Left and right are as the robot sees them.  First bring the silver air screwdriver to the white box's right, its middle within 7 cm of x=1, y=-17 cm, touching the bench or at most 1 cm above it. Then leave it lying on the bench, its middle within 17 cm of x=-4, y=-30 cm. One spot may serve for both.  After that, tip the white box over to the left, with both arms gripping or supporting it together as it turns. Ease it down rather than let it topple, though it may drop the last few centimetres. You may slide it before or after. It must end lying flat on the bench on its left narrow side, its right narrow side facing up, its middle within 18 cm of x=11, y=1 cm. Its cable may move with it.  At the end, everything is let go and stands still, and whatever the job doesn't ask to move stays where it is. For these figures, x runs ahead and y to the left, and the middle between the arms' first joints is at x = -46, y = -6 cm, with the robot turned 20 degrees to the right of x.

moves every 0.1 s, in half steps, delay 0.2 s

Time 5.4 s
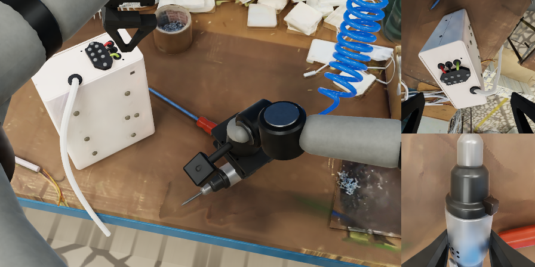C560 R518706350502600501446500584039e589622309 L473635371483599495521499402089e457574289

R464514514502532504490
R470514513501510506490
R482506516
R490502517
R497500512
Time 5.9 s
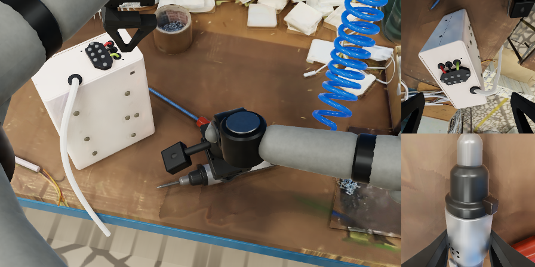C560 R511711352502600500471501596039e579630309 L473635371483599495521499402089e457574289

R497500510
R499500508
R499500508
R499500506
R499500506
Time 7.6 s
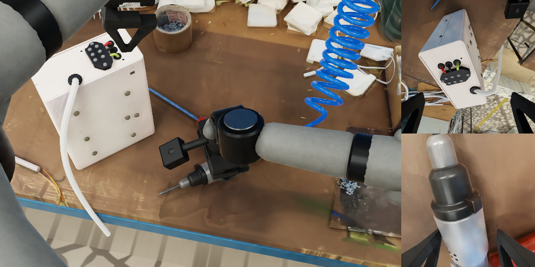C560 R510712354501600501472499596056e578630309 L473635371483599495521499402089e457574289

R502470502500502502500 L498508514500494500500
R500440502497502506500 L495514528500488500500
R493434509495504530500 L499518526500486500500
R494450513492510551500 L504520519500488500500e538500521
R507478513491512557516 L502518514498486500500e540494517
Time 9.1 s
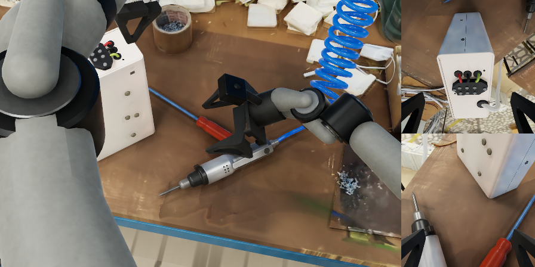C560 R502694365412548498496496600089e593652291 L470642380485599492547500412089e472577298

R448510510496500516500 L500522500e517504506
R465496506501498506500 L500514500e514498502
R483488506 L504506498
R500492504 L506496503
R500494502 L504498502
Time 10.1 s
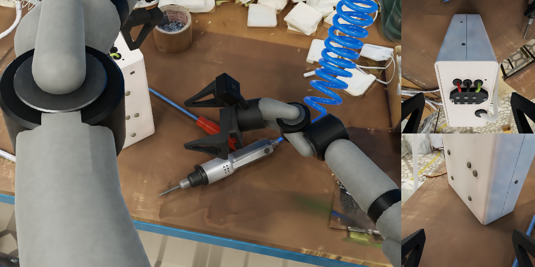C560 R494697368404527499499500600089e581656292 L470647381486598490552498414089e476579300

hold
L496524500
L492548499
L491566493
L491572489
L493562491
L491556491
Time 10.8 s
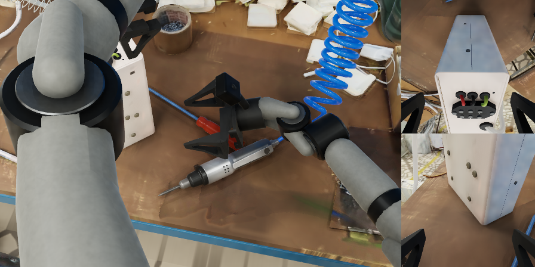C560 R493696369404527499499500600089e580656292 L469654381485598491551500414089e475582301

L493544491
L495534491
L497518494
L500508496
L500504496500500498460
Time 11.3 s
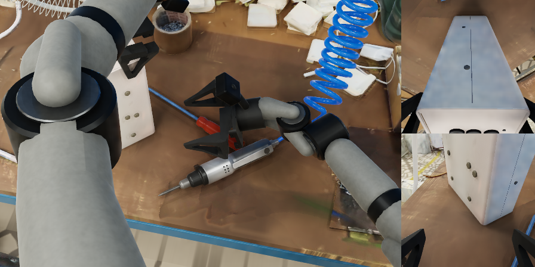C560 R493696369404527499499500600089e580656292 L467665380484598491551500414089e473587302

L498504496500500498460
L496502498500498500460
L494502499500498502460
L498502500500498500460
L496502498
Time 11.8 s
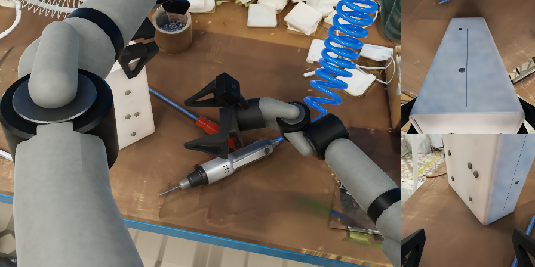C560 R493696369404527499499500600089e580656292 L468665380485599491550500413081e473587301

L496502498
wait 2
L502492498500502500490
L504480496500506500490
L515478492500510500490
L525480491500514500490
L538480488500520500490
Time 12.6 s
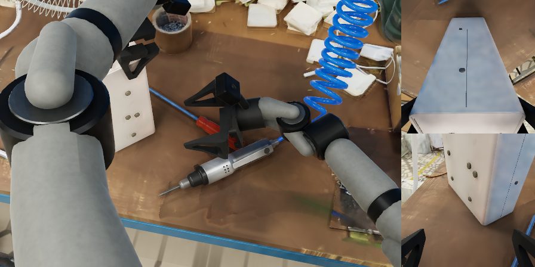C560 R493696369404527499499500600089e580656292 L468665379485599491549500413081e472587301

L546482485500526498490
L544480483500530498490
L542480483500532498490
L538480484500532498490
L538480484500532498490
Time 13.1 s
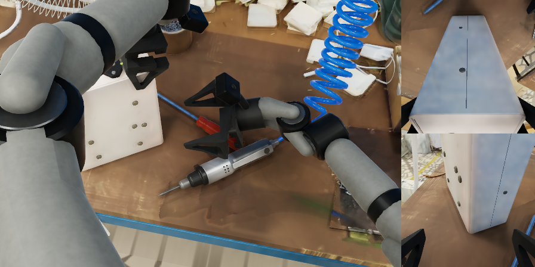C560 R493696369404527499499500600089e580656292 L474665374482598494531499405081e466583297

L536480484502532498490
L536480482502532498490
L532480488502528498490
L527480491502522498490
L520486498502514498490
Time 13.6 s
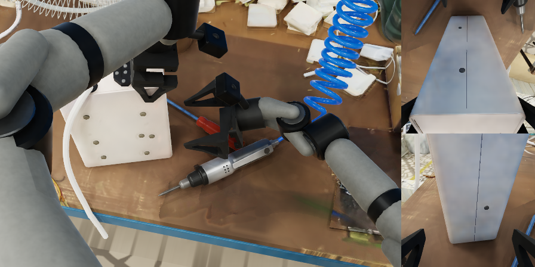C560 R493696369404527499499500600089e580656292 L480665369481598497510499401081e462580294

L516492504502508498490
L501498506
L489504507
L493502505
L502500504
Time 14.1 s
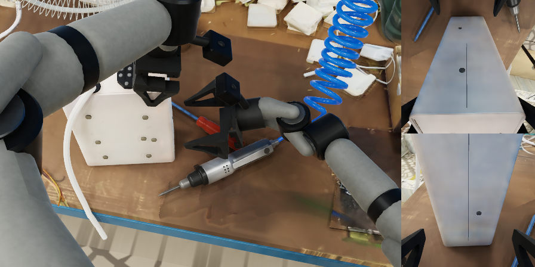C560 R493696369404527499499500600089e580656292 L481665367482598498504499400080e461579293

L502500504
L502500504
L502500504
L502500504
L502500504
L499500506
L499500506
L502500504
L502500504
L502500504
L502500504
L502500504
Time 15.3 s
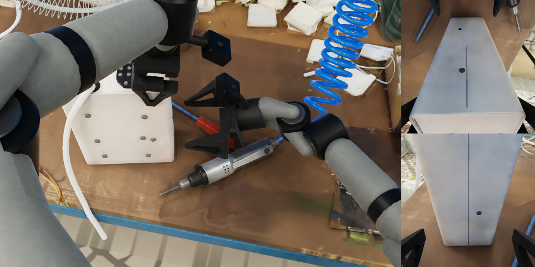C560 R493696369404527499499500600089e580656292 L481665368483599498503499400080e460579292

R474500499500498500500 L502500502
R448502498500494500500 L500502502502500500490
R434502496 L498502502
R434502496 L498502502502498500490
R450506498
R464506500
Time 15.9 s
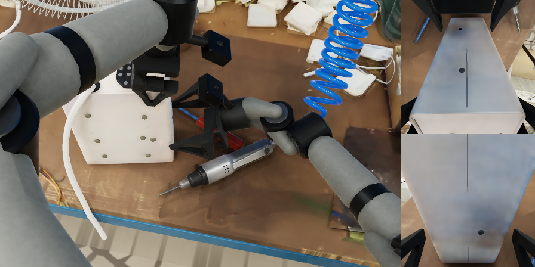C560 R485698368404527496496500600089e574655295 L481665368483599498503499400080e460579292

R483498504
R493496505
R500498504502502500460
R500498504500502500460
R500498498500500500460
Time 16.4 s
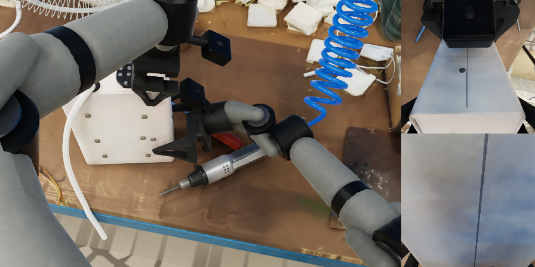C560 R479699368404527496496500600084e568653296 L481665368483599498503499400080e460579292

R500498498500500500460
R500498498500500500460
hold
hold
hold
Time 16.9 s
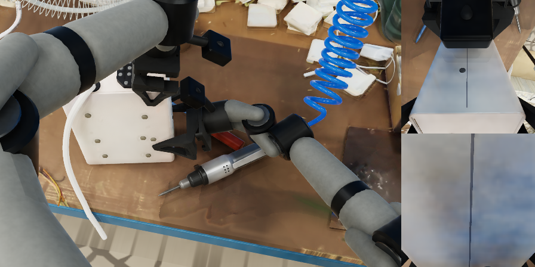C560 R479699368404527497497500600080e569654296 L481665368483599499503499400080e460579292

hold
R502498502
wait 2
R498486500 L496488500500500498490
R496472498500500502490 L490474499501500494490
R493446487501502506490 L475450487501500488490
R487426474501500510490 L463430475502498484490
R486424464501500512490 L452430460502498482490
R481428457502500514490 L451434458505500478490
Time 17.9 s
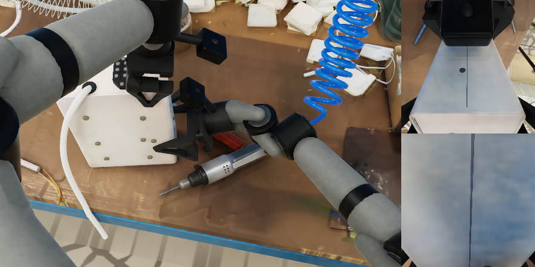C560 R479696363405530496496502600080e574656293 L478662363492600497504497400080e455577287

R492432467504502517490 L460438465505500474490
R499436472504504517490 L465442474505500472490
R505436489504504515490 L475444491507502473490
R510438501504504515490 L478448501505502470490
R509442505504504515490 L481452508505504470490
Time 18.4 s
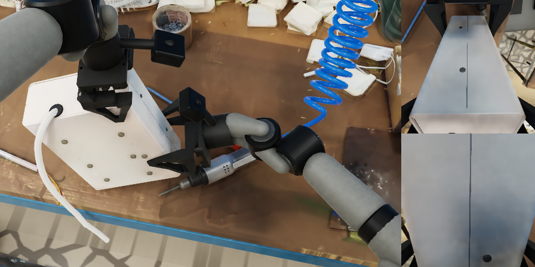C560 R479687354403524496497502600080e582660286 L471655354512599497503497400080e444573274

R509442505504504517490 L479454510505504470490
R507446509504504515490 L478458514505504470490
R506446515504504515490 L478460518505504470490
R506448519505504507490 L477464524505504476490
R506448521504504502490 L477464525504504482490
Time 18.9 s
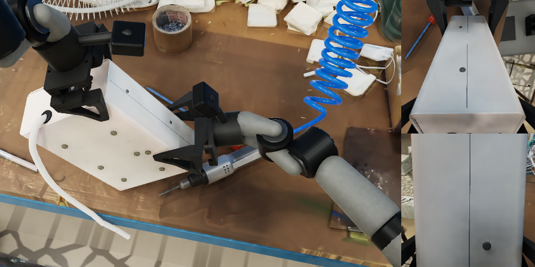C560 R482680354402517499500502600080e586660283 L466653354537593498500497400080e438576269

R505450525505504493490 L474470529505504493490
R505450527506502487490 L470474531506504499490
R503452529506502481490 L468480531507504507490
R503454527507502479490 L466486530507504511490
R501456526507502477490 L468490531507504511490
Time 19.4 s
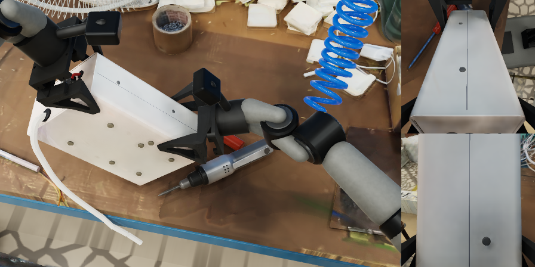C560 R484677356404528501503504600080e589657286 L463654357548587496497497400080e438582273

R501458528507502475490 L470494531507504511490
R499462528507502475490 L470500531505502511490
R499464528505502476490 L472504531505504511490
R493466527505502474490 L470508533505502511490
R487466529505502474490 L464512532507502513490
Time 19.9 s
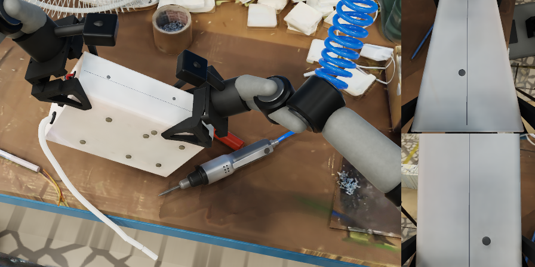C560 R486676361414552503506503600080e590649295 L459659362542590495494497400080e440586278

R473478525505500476490 L455520527505500511490
R463486522505500478490 L447528524505500511490
R458494515504498480490 L446534516505498511490
R458500511504498482490 L448538510503498508490
R465504508502498484490 L457536509503498506490
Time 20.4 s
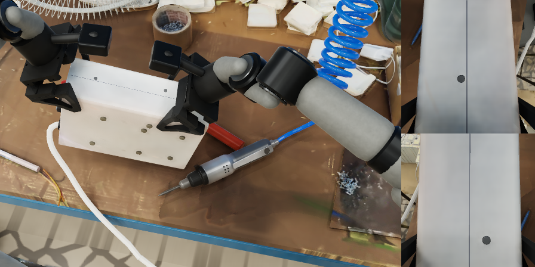C560 R484677365430571505508501600080e583640304 L452669367536593495491498400080e443593284

R469506504502498484490 L465534506501500506490
R477508503502500486490 L475526507501500506490
R481508506501500488490 L479522506
R485504504501500490490 L483514504
R487500505501500492490 L488508503500498504490
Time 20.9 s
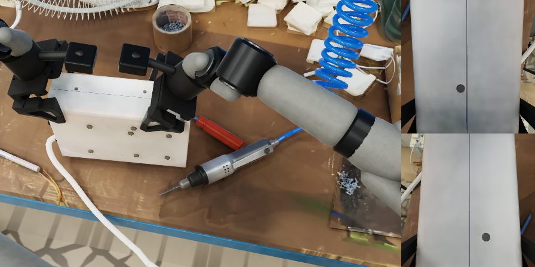C560 R477680366439579505508500600080e573635309 L444679368532595497492499400080e445599287

R493500505 L492500503
R493498505502500496490 L491496505
R494498503 L492496503
R494496503 L490496501e495502495
R496496504 L494494503
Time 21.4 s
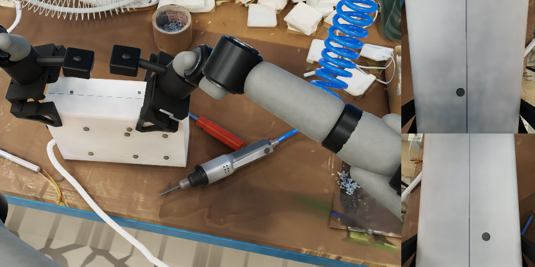C560 R475681366443582504507500600080e570632310 L442682368530595497492499400080e446601288

R496496502 L492494503
R496496502 L496494502
L496494504
L496496502
L498496502
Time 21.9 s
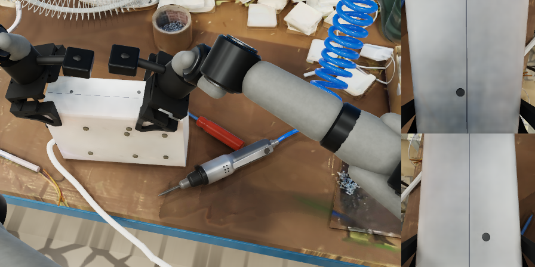C560 R475681367444582504507500600080e569632310 L442682368530595497492499400080e445601288

L498498500
hold
hold
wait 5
R500498500500500500514 L496498500500500500514
R500498500500500500511 L496498500500500500511
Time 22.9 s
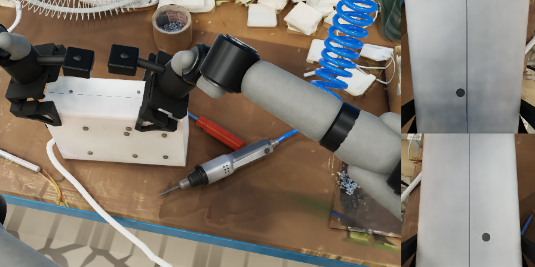C560 R475681367444582504507500600080e569632310 L442682368529596497492499400080e445601288

R500498500500500500510 L498498500500500500510
R504508496 L508500499
R508514497 L512504499500506498500
R506510497 L508502499
R506508499 L506502499
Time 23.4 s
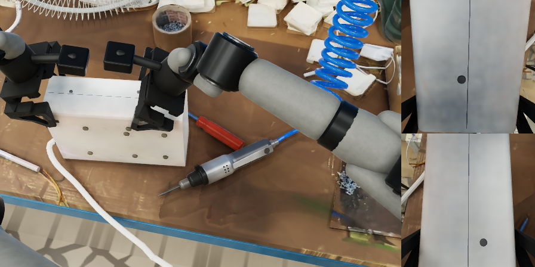C560 R474679367443582506507498600089e569632310 L439681369529596498495499400089e445601288

R512480497 L500476500
R521454496 L494448499
R527426493 L490422497
R527414489 L487408494
R538420482 L490418481
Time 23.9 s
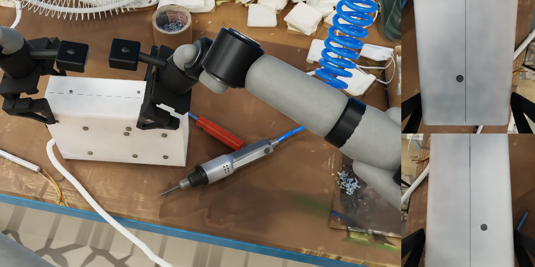C560 R477675366444583505507499600089e572630311 L440676368530595497492499400089e444598287

R543430473 L496428469
R538452466 L500450466
R534466470 L500464468
R520484482 L498482480
R509494495 L497494494
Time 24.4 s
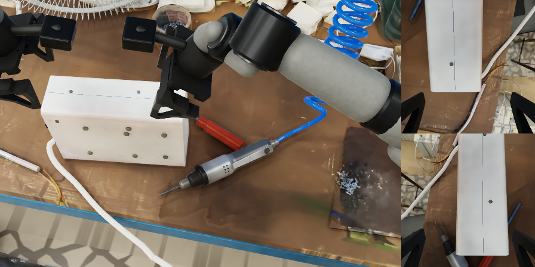C560 R485658360444583505507498600089e581626312 L440659363529596497492500400089e440587279

hold
hold
hold
hold
hold
hold
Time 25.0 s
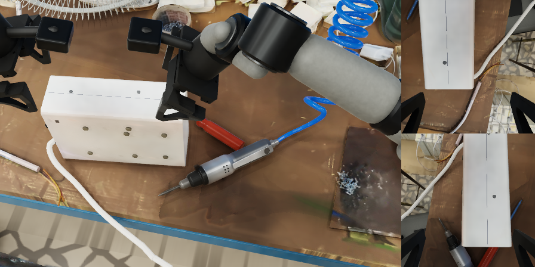C560 R486657358444583505507498600089e583625311 L439658361529596497492499400089e438585276

hold
hold
hold
hold
hold
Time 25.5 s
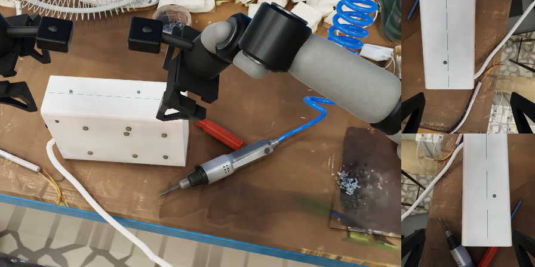C560 R486657358444583505507498600089e583625311 L439658361529596497493499400089e438585276

hold
hold
hold
hold
hold
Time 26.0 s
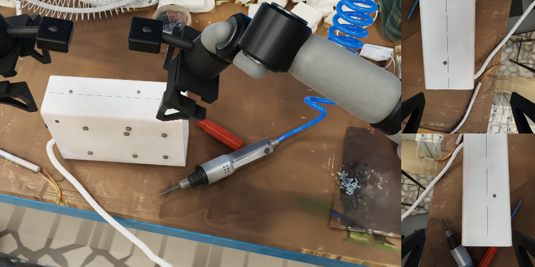C560 R486657358444583505507498600089e583625311 L440658361529596497493499400089e438585276

hold
hold
